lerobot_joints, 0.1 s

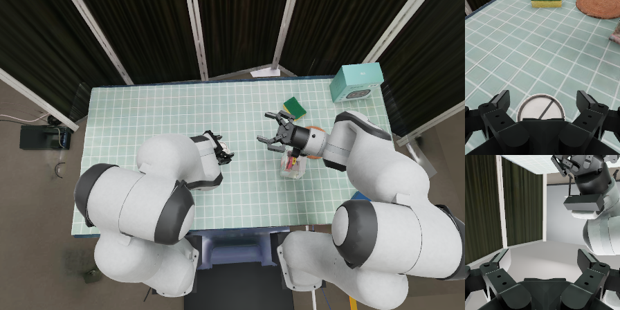R joints -8 -7 -5 -159 97 94 -17, 421 -100 283, 37 93 1, -93 37 0, 85. L joints -28 10 5 -149 -126 149 112, 426 32 72, 40 -60 -69, -85 -53 -3, 84. Camera 52 20 1127, 30 -1 -95, -4 -100 0
{"right_j1.pos": -8.2, "right_j2.pos": -6.9, "right_j3.pos": -5.4, "right_j4.pos": -158.7, "right_j5.pos": 96.5, "right_j6.pos": 93.8, "right_j7.pos": -17.1, "right_grip.pos": 100, "left_j1.pos": -27.5, "left_j2.pos": 9.6, "left_j3.pos": 5.5, "left_j4.pos": -149.1, "left_j5.pos": -126.0, "left_j6.pos": 149.1, "left_j7.pos": 112.1, "left_grip.pos": 99}

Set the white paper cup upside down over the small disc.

{"right_j1.pos": -8.2, "right_j2.pos": -6.9, "right_j3.pos": -5.4, "right_j4.pos": -158.7, "right_j5.pos": 96.5, "right_j6.pos": 93.8, "right_j7.pos": -17.1, "right_grip.pos": 100, "left_j1.pos": -27.5, "left_j2.pos": 8.0, "left_j3.pos": 5.3, "left_j4.pos": -149.6, "left_j5.pos": -124.5, "left_j6.pos": 149.8, "left_j7.pos": 110.4, "left_grip.pos": 100}
